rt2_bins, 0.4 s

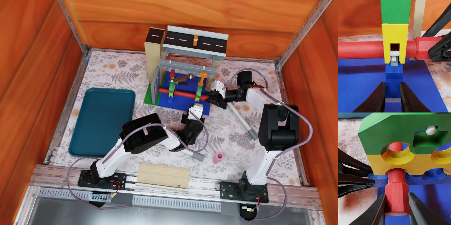R 401 -134 106, 14 86 -49, 99 -12 6, 25. L 366 -81 76, 98 -14 -13, -14 -99 -2, 18. Camera -135 19 940, 47 2 -88, 8 -100 2

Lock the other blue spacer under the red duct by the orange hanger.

0 128 128 128 128 128 128 255 128 128 128 128 128 128 255
